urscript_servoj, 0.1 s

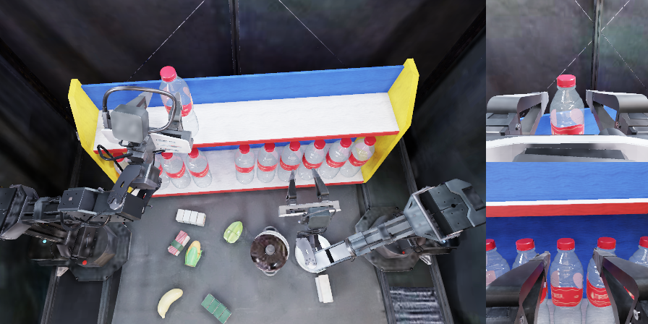R joints 17 3 37 -91 109 129, 128 -164 286, 98 5 20, 5 -100 0, 45. L joints -6 -9 -13 88 86 -67, 188 141 555, 98 -17 0, -17 -98 -2, 49. Camera -169 -8 1038, 41 0 -91, -3 -100 -1
servoj([0.2920, 0.0459, 0.6434, -1.5852, 1.8959, 2.2454]) # right
rq_move(76) # right
servoj([-0.0998, -0.1503, -0.2296, 1.5431, 1.4977, -1.1690]) # left
rq_move(58) # left

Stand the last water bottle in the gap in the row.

servoj([0.2906, 0.0434, 0.6461, -1.5856, 1.8977, 2.2433]) # right
rq_move(75) # right
servoj([-0.0132, -0.1441, -0.2368, 1.5122, 1.4210, -1.1646]) # left
rq_move(56) # left
